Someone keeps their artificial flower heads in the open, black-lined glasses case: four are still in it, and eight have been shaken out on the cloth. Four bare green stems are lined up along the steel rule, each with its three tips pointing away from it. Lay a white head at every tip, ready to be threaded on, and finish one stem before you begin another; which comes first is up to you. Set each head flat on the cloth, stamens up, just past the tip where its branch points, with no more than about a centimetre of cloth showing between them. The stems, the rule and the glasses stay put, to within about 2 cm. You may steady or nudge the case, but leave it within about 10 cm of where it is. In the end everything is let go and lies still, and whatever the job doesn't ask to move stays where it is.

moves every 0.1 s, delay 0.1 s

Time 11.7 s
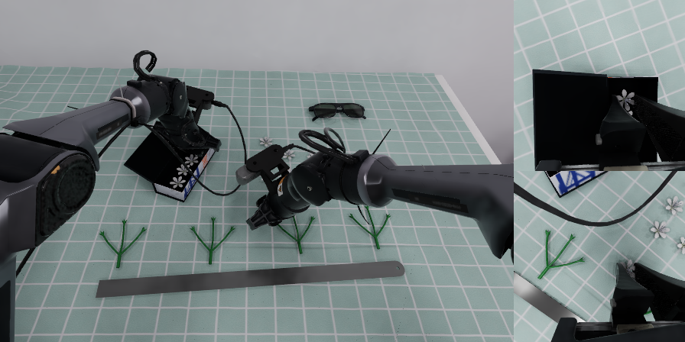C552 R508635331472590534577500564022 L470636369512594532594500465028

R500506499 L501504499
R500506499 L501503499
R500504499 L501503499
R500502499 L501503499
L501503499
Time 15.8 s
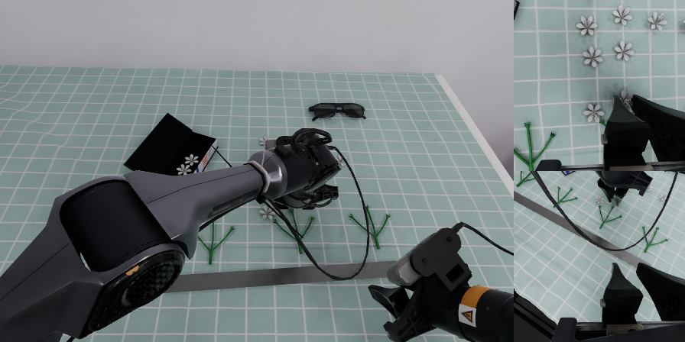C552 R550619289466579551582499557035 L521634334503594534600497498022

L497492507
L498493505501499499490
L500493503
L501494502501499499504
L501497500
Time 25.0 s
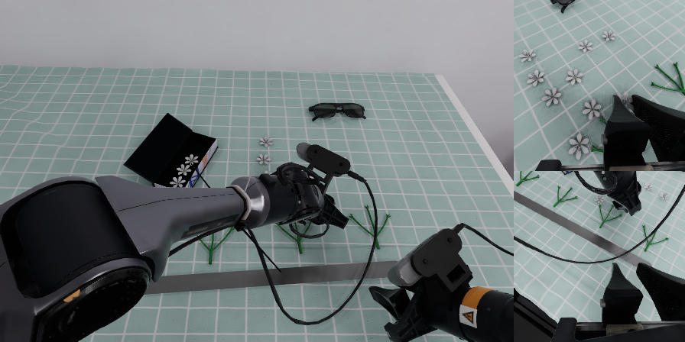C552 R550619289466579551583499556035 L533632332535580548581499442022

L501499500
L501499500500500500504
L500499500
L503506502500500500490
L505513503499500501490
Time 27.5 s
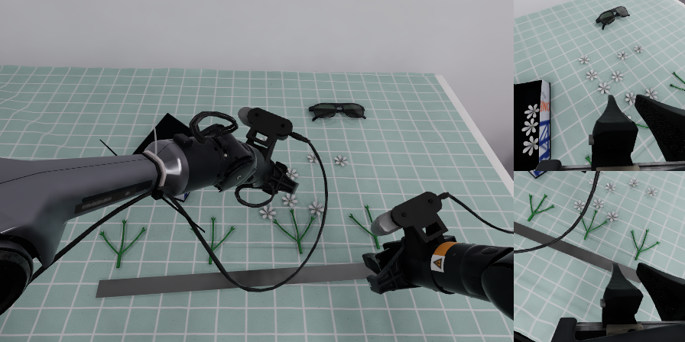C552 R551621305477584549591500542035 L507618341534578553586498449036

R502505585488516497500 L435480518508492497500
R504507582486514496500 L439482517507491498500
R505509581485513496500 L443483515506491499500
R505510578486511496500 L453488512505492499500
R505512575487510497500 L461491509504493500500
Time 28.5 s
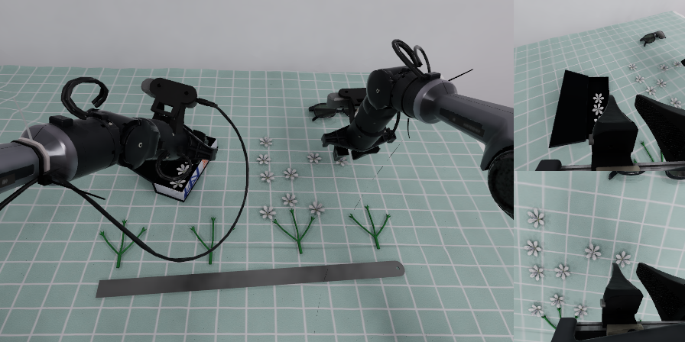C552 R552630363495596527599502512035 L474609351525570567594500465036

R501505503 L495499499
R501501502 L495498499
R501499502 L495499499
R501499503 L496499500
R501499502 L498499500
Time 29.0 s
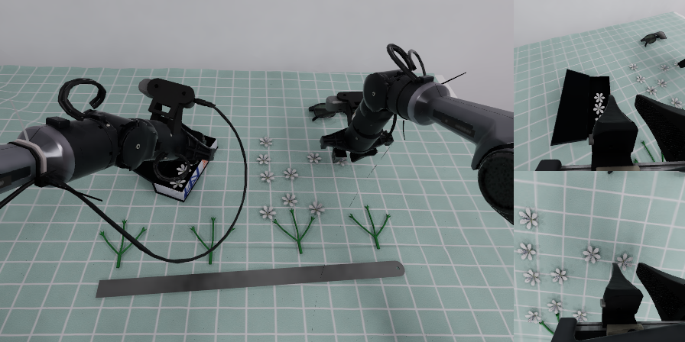C552 R552632364496596526599502511035 L473609351525570567594500465036

hold
hold
hold
hold
hold
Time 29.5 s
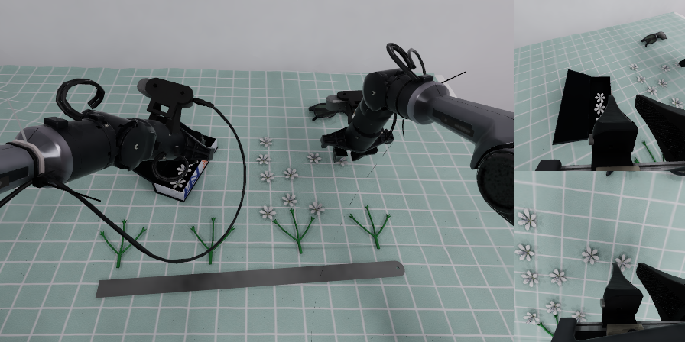C552 R553632364497596526599501511035 L472609351525569568594500465036

R499508502
R499515503
R499517503
R499514504
R499508503
R500505502
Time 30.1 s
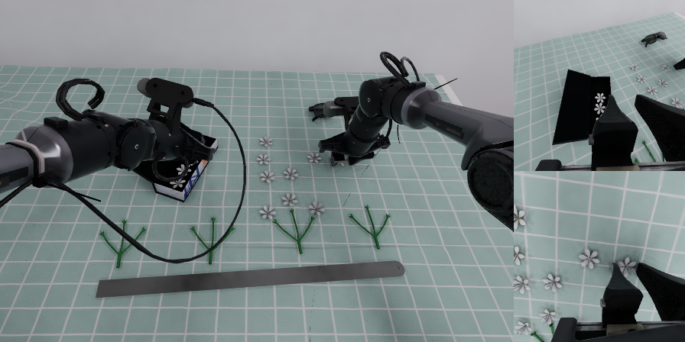C552 R552637365497597525599500511035 L472609351525569568594500466036

R500503501
R500502500
R499502500
R499502500
hold
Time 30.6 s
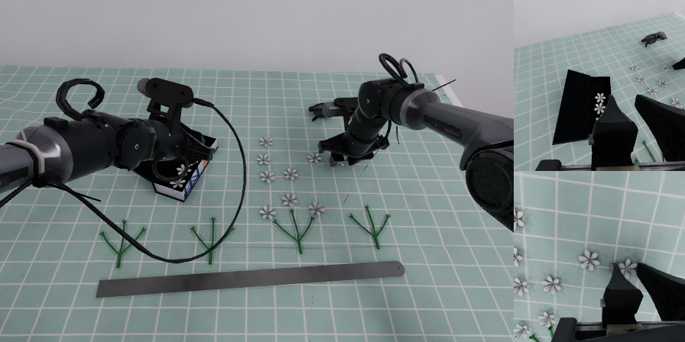C552 R552637365497596526599500511035 L472609351525569568594500466036

hold
hold
hold
hold
hold
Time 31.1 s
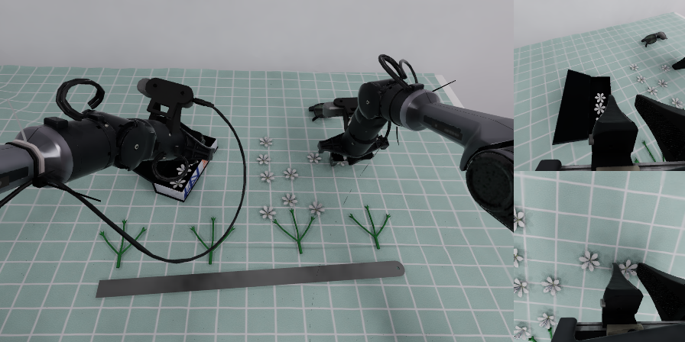C552 R552637365496596527599500511035 L472609351525569568594500466036

hold
R500500499500500500479
R500500499500500500479
R500494499501500501490
R499488500502500501493
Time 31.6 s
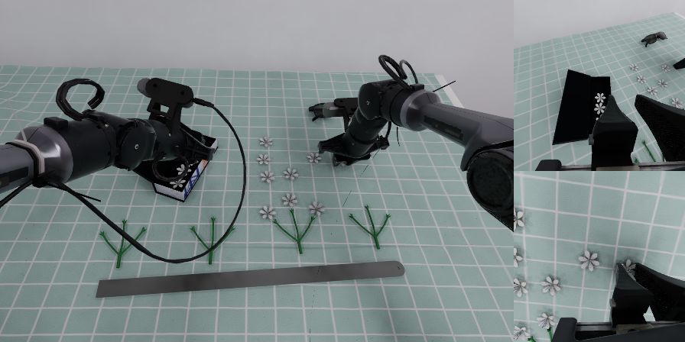C552 R552637365497596527599500511022 L472609351525569568594500466036

R500474498503500501493
R500460497504500501493
R505458482501501501490
R511464467498503500490
R517481450497504500490
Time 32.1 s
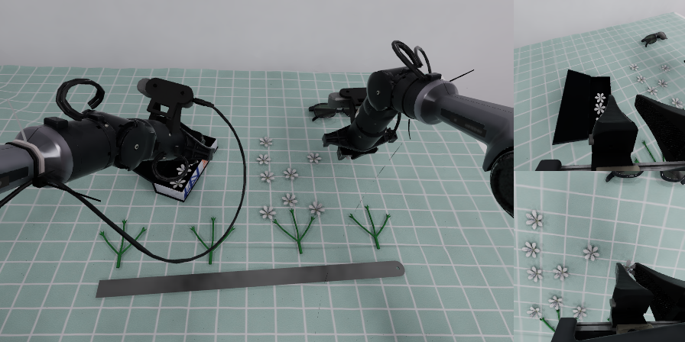C552 R553628361496596529599501511022 L472609351525569568594500466036

R521494442498505500490
R519510453500505500490
R515520470503504501490
R509523490504502501490
R505522502504501501490
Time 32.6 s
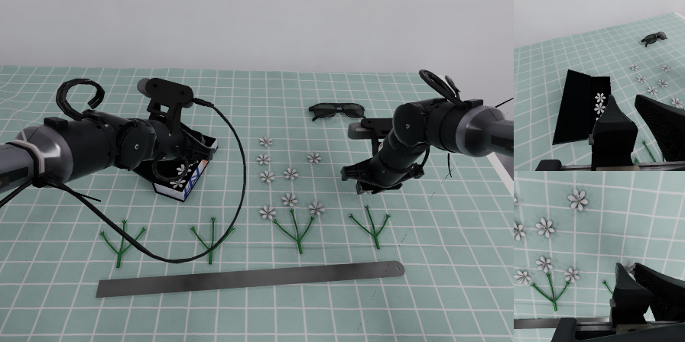C552 R559631340498597523600500506022 L472609351525569568594500466036

R503515508504501500490
R503513508
R503507506
R502502505
R501499505
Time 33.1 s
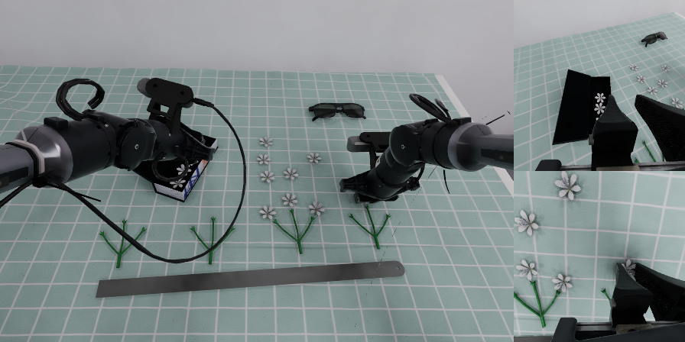C552 R560637340498597526600500505022 L472609351525569568594500466036

R501499504
R501499504
R501499504
R501499503
R501499503
R501499503
R501499503
R501499502
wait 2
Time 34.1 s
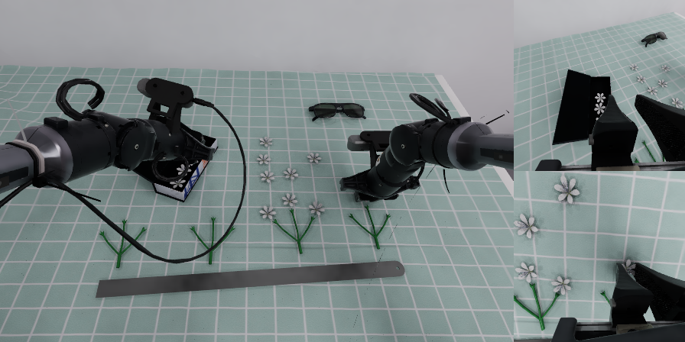C552 R560637341498596527600500505022 L472609351525569568594500466036

hold
R499492500502499501515
R499483500504499501515
R494474504504498501509
R488467507503497501500
R466472509499489500500
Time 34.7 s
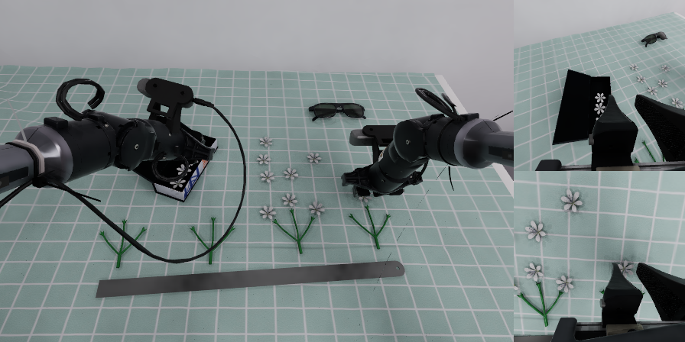C552 R560633343498595530600501505036 L472609351525569568594500466036

R446478510496482499500
R426488514496475499500
R418498516496472499500
R425505514497476500500
R436509511497480500500
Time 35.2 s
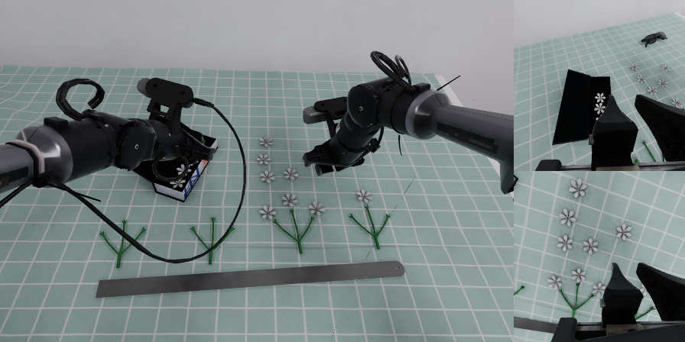C552 R537627352491596528595499533036 L472609351525569568594500466036

R459513505497488500500
R478515501498494500500
R490510497498498500500
R494504496
R494498497
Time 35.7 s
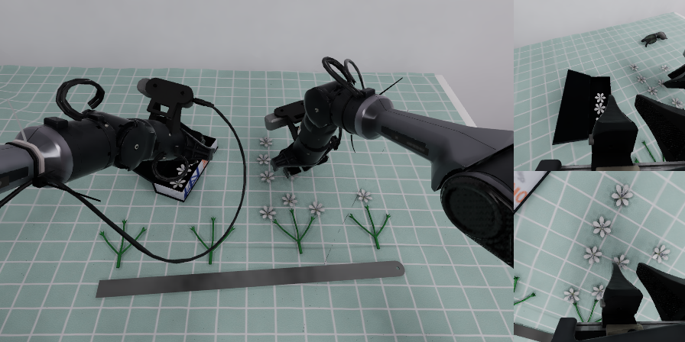C552 R524633354489596524589499545036 L472609351525569568594500466036

R494497498
R494497498
R494497498
R495497497
R497498498
R498498499
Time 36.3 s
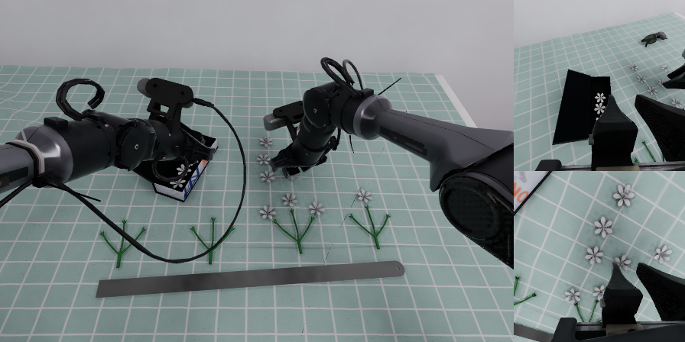C552 R523633354488596524589500545036 L472609351525569568594500466036

R499498499
R500498500
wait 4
R500506501
R500514502
R500516502
R500519502
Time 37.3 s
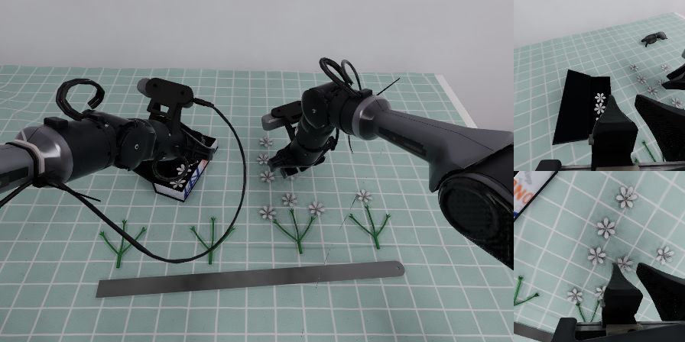C552 R522633354487596524589500546036 L472609351525569568594500466036

R501517500
R502514498
R502512497
R502511497
R502510497
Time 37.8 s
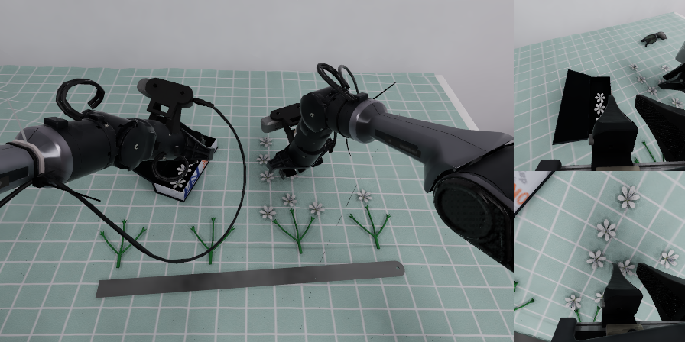C552 R522635355487596525589500546036 L472609351525569568594500466036

R502510497
R502509498
R501506499
R501503500
hold
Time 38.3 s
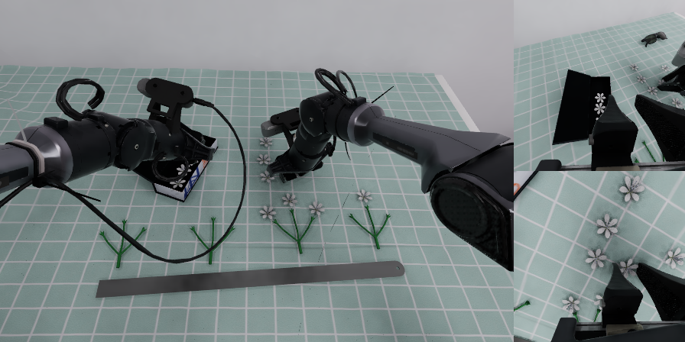C552 R523637355488596524589500546036 L472609351525569568594500466036

hold
R500500500500500501479
R500499500500500501479
R500493500501500501489
R501486499502500501493
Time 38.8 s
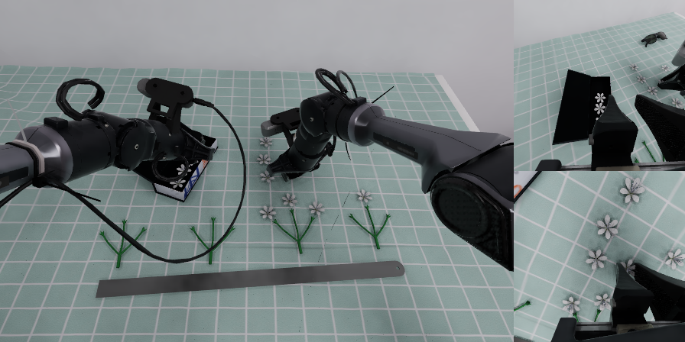C552 R522637355487596524589500546022 L472609351525569568594500466036

R504476495502500501493
R507466491502500501493
R523468481500500500490
R539475471498501499490
R552487461497501499504
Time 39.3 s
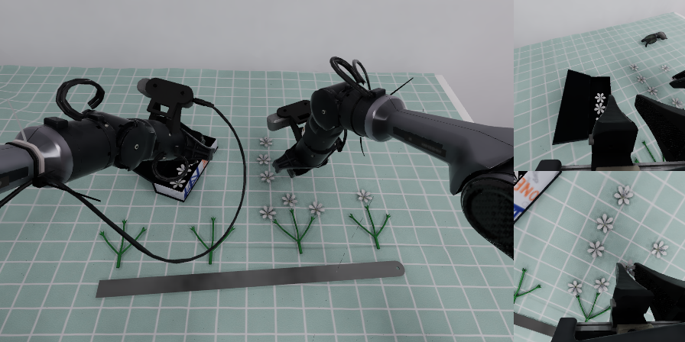C552 R526629350486596525589501546022 L472609351525569568594500466036

R557494456
R549501463501502500490
R539505471503502500490
R522508486503502500504
R510509496
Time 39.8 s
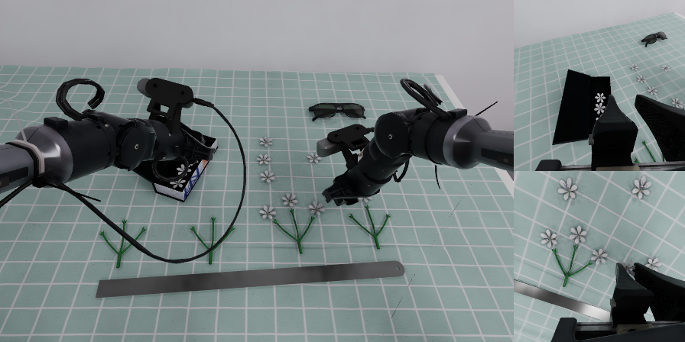C552 R547630334488597522590501544022 L472609351525569568594500466036

R502504501502500501490
R500500502
R501499502501500500504
R501499501
R501498501501501500490
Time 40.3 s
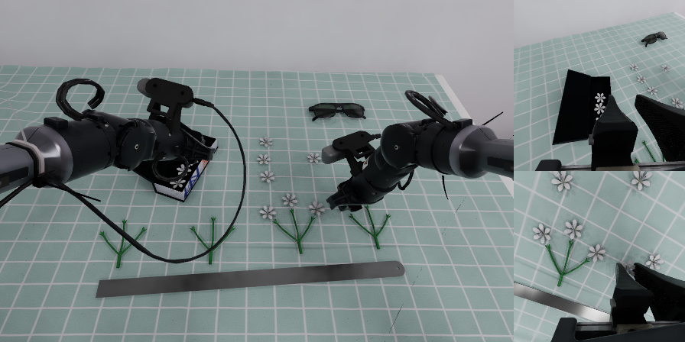C552 R548632333488596524590501544022 L472609351525569568594500466036

R501499501
R501499501500501500504
R501498501
R501498501500500500490
hold
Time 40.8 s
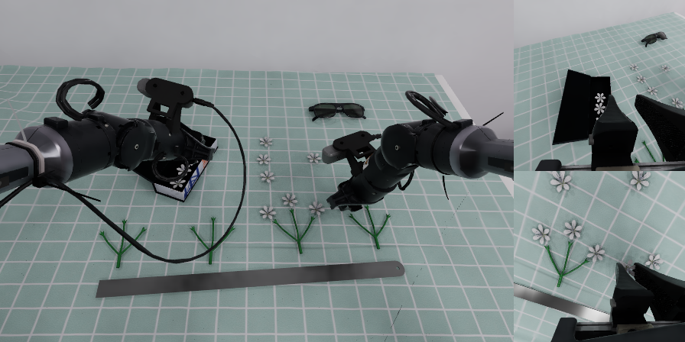C552 R548632333488596524590501543022 L472609351525569568594500466036

R500499500500500500504
hold
R500499500500500500490
R499507501
R499515502500500500504
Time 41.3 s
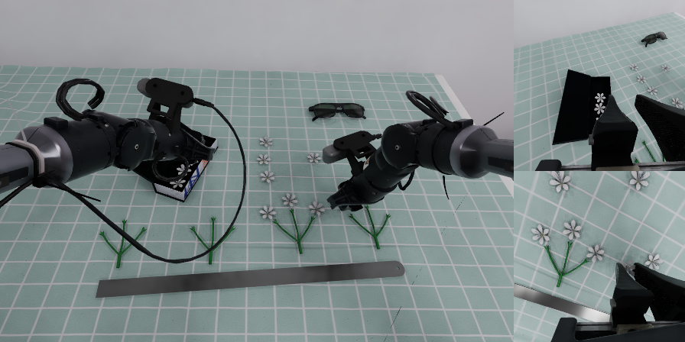C552 R548632333488596524590501543022 L472609351525569568594500466036

R498517502
R498518501500500500490
R499514499
R499510498499499500504
R499507498
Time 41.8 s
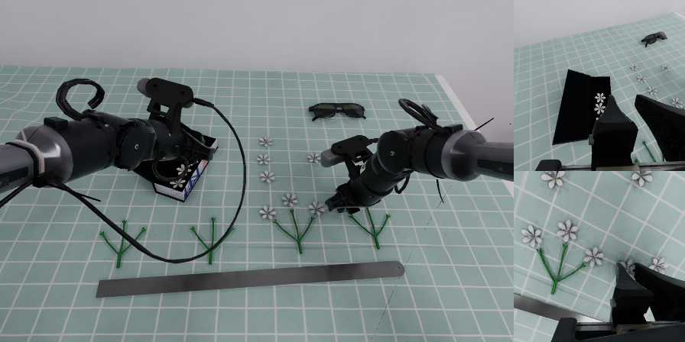C552 R548636334488596525590500543022 L472609351525569568594500466036

R499506498499499500490
R499505498
R499505498499500500504
R499504498
R499503499500500500490
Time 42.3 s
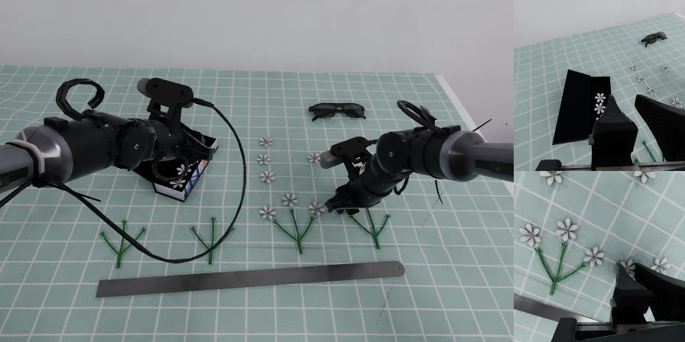C552 R548637334488596524590500543022 L472609351525569568594500466036

R499502499
R499501500500500500504
hold
R499500500500500500490
hold
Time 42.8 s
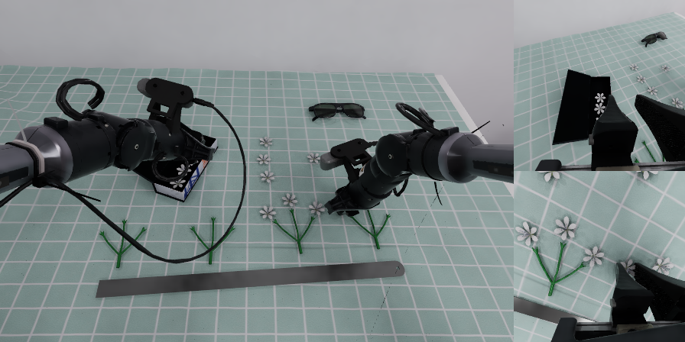C552 R548637334488596524590500543022 L472609351525569568594500466036

R499499500500500500504
R499493500502500500515 L499503503498500500492
R499486500503500501515 L498507505496499501492
R498476506505500502509 L496513510491499504500
R496467512506500502500 L494519514486499505500
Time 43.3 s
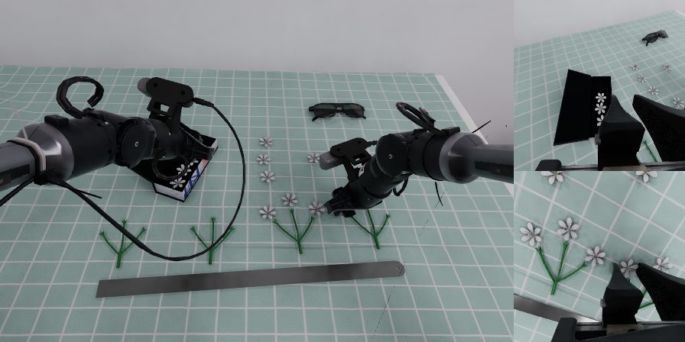C552 R547636334488596525590500543035 L472610352524571566594501465029

R492470529501504501500 L492524516479499508500
R488473545496509500500 L491527517475500510500
R484483560495513499500 L492528515473500509500
R483493565496516498500 L491528512473501509500
R486503556498514498500 L492527509477501507500
